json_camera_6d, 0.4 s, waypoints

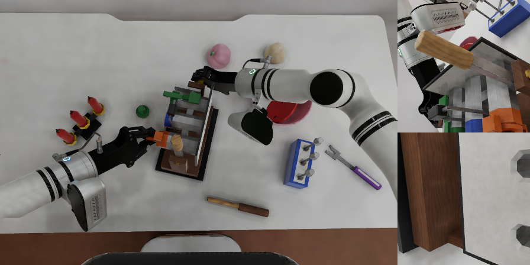R 4 -122 727, -64 -17 75, -67 -35 -65, 20. L -103 9 655, 69 -37 62, -14 77 62, 17. Camera 782, 3 -27 -96
{"right": {"position": [0.004, -0.122, 0.727], "rotation": [-0.377, 0.920, -0.109, -0.671, -0.352, -0.652], "gripper": 0.020}, "left": {"position": [-0.103, 0.009, 0.655], "rotation": [0.709, 0.518, -0.479, -0.142, 0.770, 0.622], "gripper": 0.017}}

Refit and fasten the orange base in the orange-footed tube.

{"right": {"position": [0.004, -0.119, 0.726], "rotation": [-0.369, 0.922, -0.116, -0.671, -0.350, -0.653], "gripper": 0.000}, "left": {"position": [-0.103, 0.010, 0.655], "rotation": [0.710, 0.514, -0.481, -0.137, 0.771, 0.622], "gripper": 0.032}}
